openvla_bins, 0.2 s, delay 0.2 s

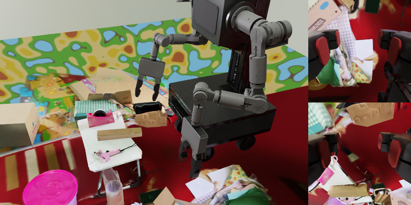R -59 -45 2090, -18 86 47, 97 24 -7, 106. L 185 353 1548, -6 83 55, -33 -54 78, 106. Base. Camera 1435, 0 -83 -56

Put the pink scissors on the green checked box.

128 128 128 128 128 128 255 128 128 128 128 128 128 255 136 128 128
